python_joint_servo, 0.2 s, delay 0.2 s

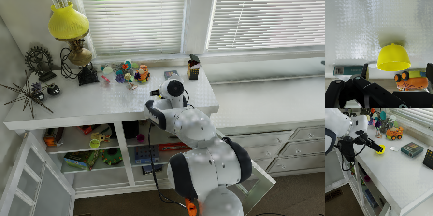R joints -7 17 -5 -106 5 171 -3, 779 -166 45, 72 -15 -67, 21 98 0, 87. Camera -16 192 793, 64 -29 -71, -41 -91 1
arm.servo_j([-0.119, 0.291, -0.091, -1.853, 0.088, 2.980, -0.055])
arm.gripper.move(0.087)

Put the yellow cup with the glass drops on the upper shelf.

arm.servo_j([-0.142, 0.400, -0.069, -1.751, 0.101, 2.994, -0.063])
arm.gripper.move(0.083)
